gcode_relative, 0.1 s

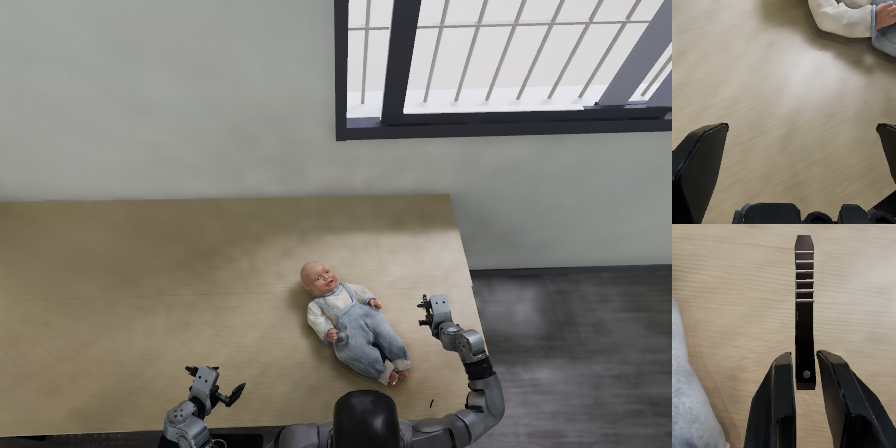R 349 -214 130, 62 11 -78, 17 -99 -1, 14. L 162 337 183, 69 -42 -58, -47 -88 7, 81. Camera -82 45 1227, 57 2 -82, 1 -100 -1

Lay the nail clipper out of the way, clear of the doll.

T1 G91 G1 X5.4 Y-0.1 Z-0.8 A0.0 B0.1 C-0.4 S0.0
